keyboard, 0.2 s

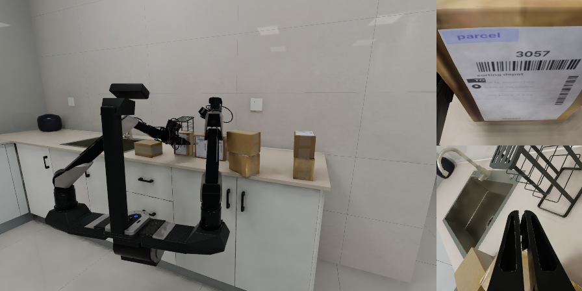R -106 124 1389, -50 10 86, 64 71 29, 0. L -232 288 1338, 32 35 88, 94 3 -35, 102. Camera 371, 0 22 97, 100 0 0

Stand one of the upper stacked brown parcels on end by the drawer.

L> f4 w1 x41
